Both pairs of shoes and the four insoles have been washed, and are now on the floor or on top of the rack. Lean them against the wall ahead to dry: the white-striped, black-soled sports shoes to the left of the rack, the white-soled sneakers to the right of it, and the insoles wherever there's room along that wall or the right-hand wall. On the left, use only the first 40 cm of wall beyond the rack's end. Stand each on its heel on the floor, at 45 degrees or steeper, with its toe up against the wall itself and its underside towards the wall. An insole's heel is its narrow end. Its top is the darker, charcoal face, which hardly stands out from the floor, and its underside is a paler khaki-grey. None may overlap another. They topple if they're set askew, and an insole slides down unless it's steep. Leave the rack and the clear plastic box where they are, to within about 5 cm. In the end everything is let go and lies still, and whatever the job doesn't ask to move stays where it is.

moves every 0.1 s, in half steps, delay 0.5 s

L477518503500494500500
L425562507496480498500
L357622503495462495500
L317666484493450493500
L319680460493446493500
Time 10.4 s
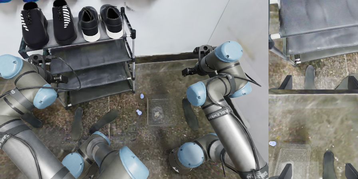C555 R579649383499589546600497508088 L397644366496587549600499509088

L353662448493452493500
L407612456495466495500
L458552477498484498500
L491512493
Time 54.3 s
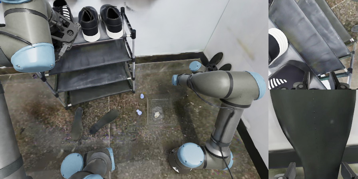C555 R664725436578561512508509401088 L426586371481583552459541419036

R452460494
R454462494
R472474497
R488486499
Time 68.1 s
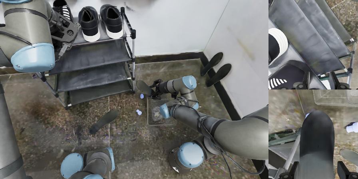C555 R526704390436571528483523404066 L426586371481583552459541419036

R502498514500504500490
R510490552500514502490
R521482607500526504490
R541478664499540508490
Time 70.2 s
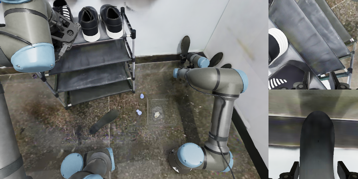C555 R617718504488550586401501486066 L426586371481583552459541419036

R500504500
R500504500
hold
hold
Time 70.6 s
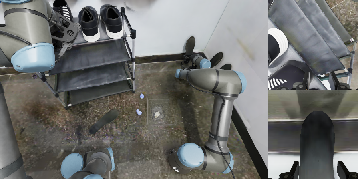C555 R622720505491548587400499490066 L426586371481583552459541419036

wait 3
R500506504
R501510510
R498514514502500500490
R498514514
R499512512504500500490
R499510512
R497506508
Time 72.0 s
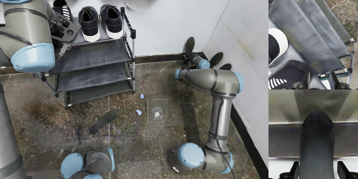C555 R622724508491547588400499490066 L426586371481583552459541419036

R500500500500500500514
R501494488
R502488480
R503482474
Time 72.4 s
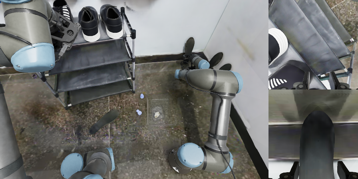C555 R622724509491547588401499490074 L426586371481583552459541419036

R504484484
R502486484
R502486484
R502484480
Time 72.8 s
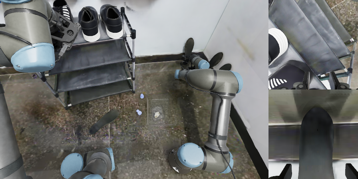C555 R622724507491547588400499490088 L426586371481583552459541419036

R504484482
R504486484
R504486486
R501488490
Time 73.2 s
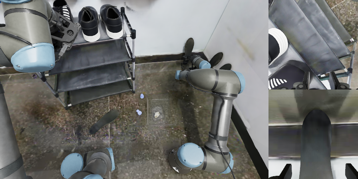C555 R622722504491547588400499490088 L426586371481583552459541419036

R501488490
R501488490
R501488490
R503488492
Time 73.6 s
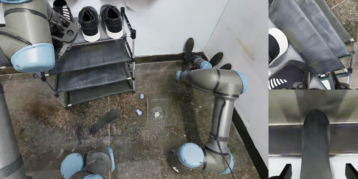C555 R623721501491547588400499490088 L426586371481583552459541419036

R503490492
R503490492
R501490494
R501490494
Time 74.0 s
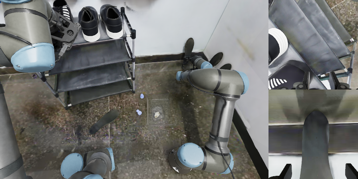C555 R623720499491547588400499490088 L426586371481583552459541419036

R501492494
R501492494
R502492496
R502490496
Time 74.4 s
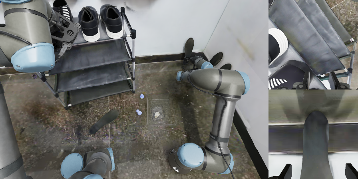C555 R623719498491547588400499490088 L426586371481583552459541419036

R503492494
R501492494
R501492494
R500490496
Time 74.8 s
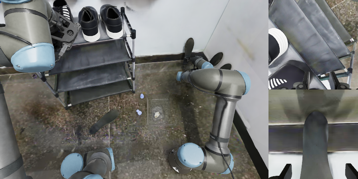C555 R623719497491547588400499490088 L426586371481583552459541419036

R501490494
R502492496
R502494498
R502494500
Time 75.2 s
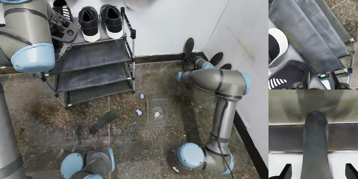C555 R623718496491547588400499490088 L426586371481583552459541419036

R500494500
R500496500
R500496500
hold
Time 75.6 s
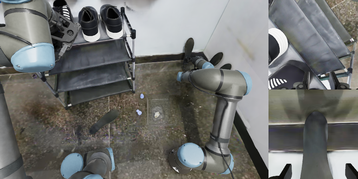C555 R623718495491547588400499490088 L426586371481583552459541419036

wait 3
R472500497498494498500
R393498485491478491500
R284498458482456482500
R189500410473436475500
R279500427482454482500
R260506384481444478500
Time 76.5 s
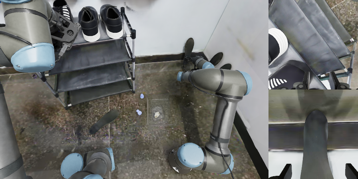C555 R623717495490547588401499490088 L426586371481583552459541419036

R227516322477428471500
R260512338479436475500
R296516306483434476500
R308530259481424474500
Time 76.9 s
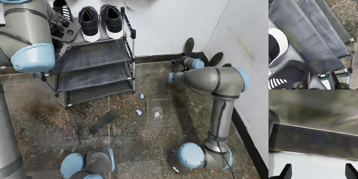C555 R578717483471560574409508458088 L426586371481583552459541419036

R334524289485434478500
R387524299488440482500
R414532292488440482500
R413536256487430478500
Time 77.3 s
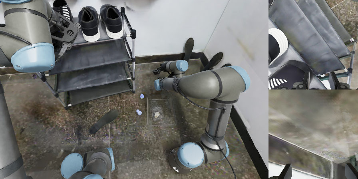C555 R541719457457573554432513428088 L426586371481583552459541419036

R458524348493458487500
R486512434497482494500
R496506483
hold
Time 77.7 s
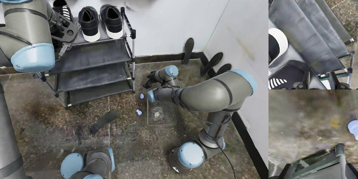C555 R512725412451584523474511404088 L426586371481583552459541419036

hold
hold
R476502495500494500500
R416508480498476498500
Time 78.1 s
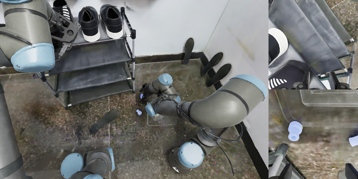C555 R507728393453587511493509401088 L426586371481583552459541419036

R337516450497452494500
R269526410493430491500
R236532365493420491500
R237538329491416491500
R339526382495448493500
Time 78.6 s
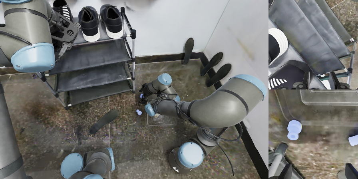C555 R502728392452587509497509400088 L426586371481583552459541419036

R368526379497452494500
R388524380497458494500
R386522373497456496500
R455512442498482498500
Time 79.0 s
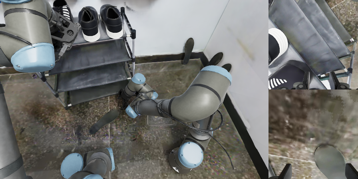C555 R457733371459590484544504410088 L426586371481583552459541419036

R490506485
hold
hold
hold
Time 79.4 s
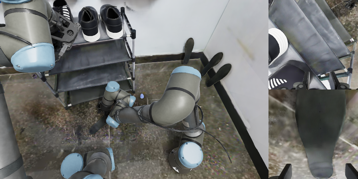C555 R433737348469591471568500427088 L426586371481583552459541419036

hold
hold
hold
hold
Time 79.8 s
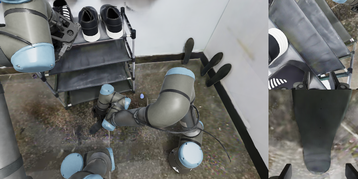C555 R432737346469591471569500428088 L426586371481583552459541419036

hold
R500526500
R502572498
R504590497
R504558497
R500516498
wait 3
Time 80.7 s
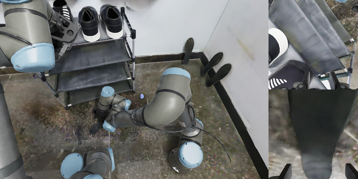C555 R433747346469591471569500428088 L426586371481583552459541419036

R500500502
hold
hold
R500502500
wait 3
R500502500
hold
hold
R500502500
hold
hold
R500502500
hold
hold
R500502500
hold
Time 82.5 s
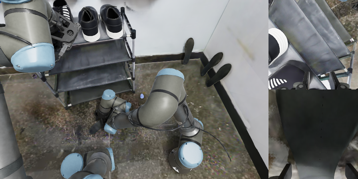C555 R433750346469591471569500428088 L426586371481583552459541419036

R500502500
R500502500
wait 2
R502502500
R500500500
hold
R500498500
R500496500
R502494500
R500494500
R500494500
R500494500
R498492500
R498490500
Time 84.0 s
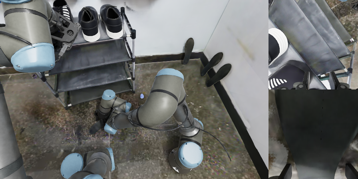C555 R433751346470591471569500428088 L426586371481583552459541419036

R498494502
R498494502
hold
hold
hold
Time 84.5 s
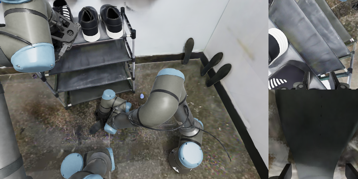C555 R433750346470591471569500428088 L426586371481583552459541419036

R498498500500500500489
R500498500500500500489
R500498500500500500480
R500500500500500500490
R500500500500500500484
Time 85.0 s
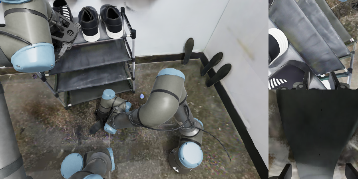C555 R433749346470591471569500428088 L426586371481583552459541419036

R500502500500500500492
R500502500498500500492
R500502500498500500493
R500500498
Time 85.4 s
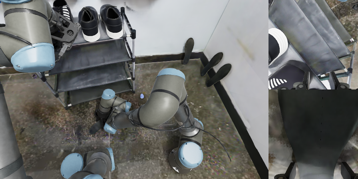C555 R433749346470591471569500428069 L426586371481583552459541419036

R502498498
R502494498
R502488500
R500470500
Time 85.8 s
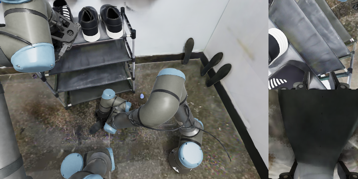C555 R432749346469590470569500428067 L426586371481583552459541419036

R498454500
R498436500502500500460
R498432502
R498454500
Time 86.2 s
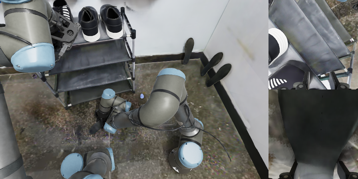C555 R433748346470590470569499428067 L426586371481583552459541419036

R498480500
hold
hold
R515492522502502500490
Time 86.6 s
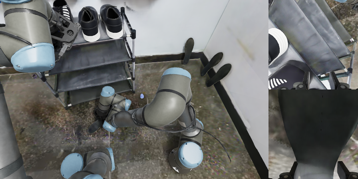C555 R433739346470591471569500428067 L426586371481583552459541419036

R563476576512508497490
R641456650527518491490
R725438703540526483490
R668456639528520487490
R715448637530522482490
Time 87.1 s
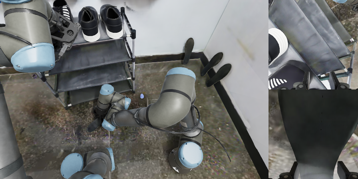C555 R433736346470591471569500428067 L426586371481583552459541419036

R790440638534528472490
R759444620531524476490
R772446581528524471490
R812444552526526465490
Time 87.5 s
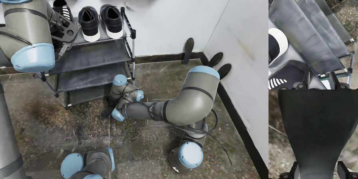C555 R465727376475597493560510420066 L426586371481583552459541419036

R775450541522524468490
R744458501516520470490
R737462476512520467490
R706464479511518473490
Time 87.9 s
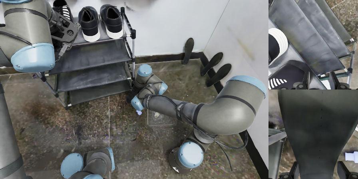C555 R506719395489599512551516415066 L426586371481583552459541419036

R642476473506512481490
R591486477504508486490
R575488479503506488490
R517498494
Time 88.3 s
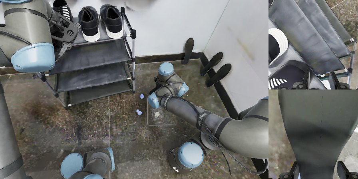C555 R561709399515595526540518410066 L426586371481583552459541419036

hold
hold
hold
R519504512500502496490
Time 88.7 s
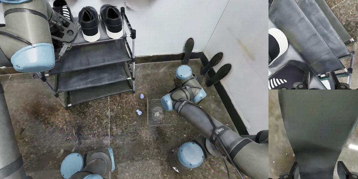C555 R582705394527592528536517408066 L426586371481583552459541419036

R572514541504508484490
R650528575506516468490
R726542584504524452490
R776552566499528443490
R799556526493532441490
R784556486488532446490
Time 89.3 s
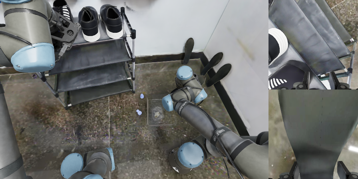C555 R586706397530591528536517408066 L426586371481583552459541419036

R733548460485528456490
R652532460487518472490
R567514478493508487490
R517504496
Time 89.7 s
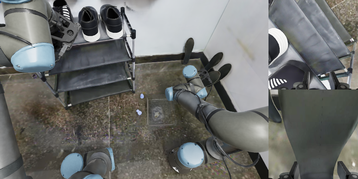C555 R632715409562576521524507403066 L426586371481583552459541419036

hold
hold
hold
hold
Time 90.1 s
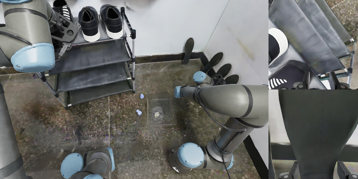C555 R664721403578562507511496401066 L426586371481583552459541419036

R506506501
R512510501
R516514500
R514514502
R512516499
R512514501
R508510499
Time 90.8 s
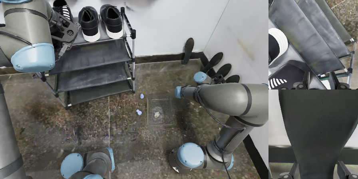C555 R665722403579561507511497401066 L426586371481583552459541419036

R504504500
R500502500500500500522
R500502500500500500522
R500502498500500500522
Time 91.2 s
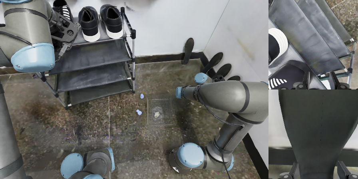C555 R667725403579561507511497401066 L426586371481583552459541419036

R500500498500500500515
R486490496
R474478497
R458466497
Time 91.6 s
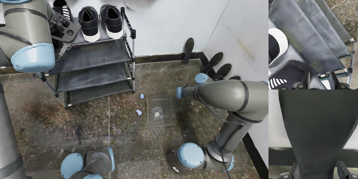C555 R668725403579561507511497401074 L426586371481583552459541419036

R456462497
R454462496500500500460
R456462497500500500460
R472476499500500500460
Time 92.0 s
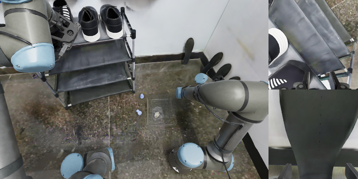C555 R666724403579561507511496401088 L426586371481583552459541419036

R488488499500500500462
R500500500500500500479
R500500500500500500485
hold
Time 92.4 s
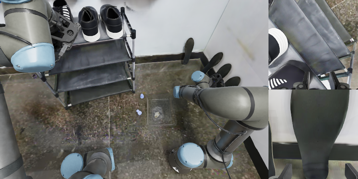C555 R658717402579562506511496401070 L426586371481583552459541419036

hold
hold
L497496508500502500500
L488486529500508504500
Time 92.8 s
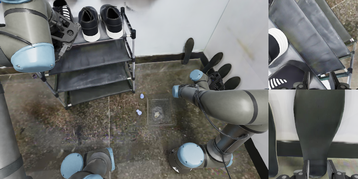C555 R656716402579562506511496401032 L426586371481583552459541419036

L473470557497514508500
L455456585496520514500
L439450607496526518500
L422450626495530522500
L407454638495534524500
L394462642495536524500
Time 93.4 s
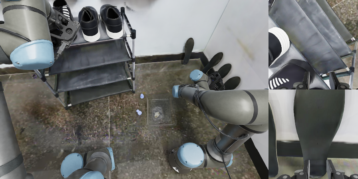C555 R656716402579562506511496401032 L424583376481583553454540420036

L384472639495536526500
L379484632495534526500
L379494618495532524500
L385504601495528522500
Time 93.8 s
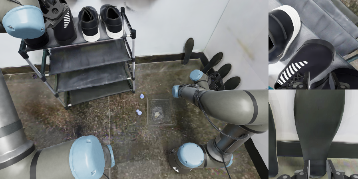C555 R656716402579562506511496401032 L411574397480582554436531429036

L400508581496524520500
L422510559496518516500
L449508536499512508500
L478504515
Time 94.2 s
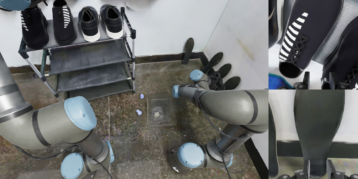C555 R656716402579562506511496401032 L390570422480580556418517445036

L493502505
hold
hold
hold
